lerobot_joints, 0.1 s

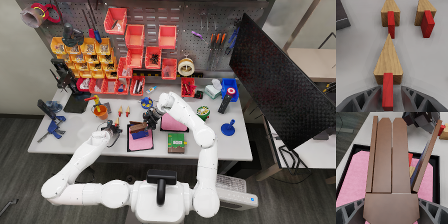R joints 19 -86 -22 -53 65 15 72, 454 152 123, -20 55 -81, 94 35 1, 44. L joints -9 5 22 -115 -98 30 21, 489 389 22, 71 -2 -70, -3 -100 0, 21. Camera -113 -34 1198, 54 3 -84, 7 -100 1
{"right_j1.pos": 18.6, "right_j2.pos": -85.6, "right_j3.pos": -22.2, "right_j4.pos": -53.2, "right_j5.pos": 65.0, "right_j6.pos": 15.1, "right_j7.pos": 71.5, "right_grip.pos": 56, "left_j1.pos": -9.3, "left_j2.pos": 5.2, "left_j3.pos": 22.2, "left_j4.pos": -114.8, "left_j5.pos": -98.2, "left_j6.pos": 29.6, "left_j7.pos": 21.2, "left_grip.pos": 26}

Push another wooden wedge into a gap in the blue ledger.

{"right_j1.pos": 18.6, "right_j2.pos": -85.6, "right_j3.pos": -22.2, "right_j4.pos": -53.2, "right_j5.pos": 65.0, "right_j6.pos": 15.1, "right_j7.pos": 71.5, "right_grip.pos": 0, "left_j1.pos": -9.1, "left_j2.pos": 5.4, "left_j3.pos": 22.4, "left_j4.pos": -114.7, "left_j5.pos": -97.9, "left_j6.pos": 29.4, "left_j7.pos": 21.0, "left_grip.pos": 0}
